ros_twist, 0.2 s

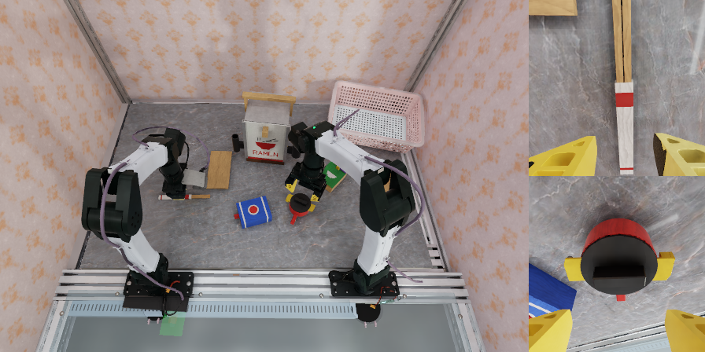R 258 -129 108, -22 10 -97, -46 -89 1, 61. L 296 273 58, 0 0 -100, -100 -2 0, 36. Camera -165 -1 939, 50 -1 -86, 0 -100 1

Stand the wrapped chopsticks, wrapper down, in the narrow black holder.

right_twist: {linear: {x: 0.000, y: 0.000, z: 0.000}, angular: {x: 0.00, y: 0.00, z: 0.00}}
right_gripper: {position: 0.061}
left_twist: {linear: {x: 0.016, y: -0.010, z: -0.066}, angular: {x: 0.00, y: -0.06, z: -0.03}}
left_gripper: {position: 0.037}
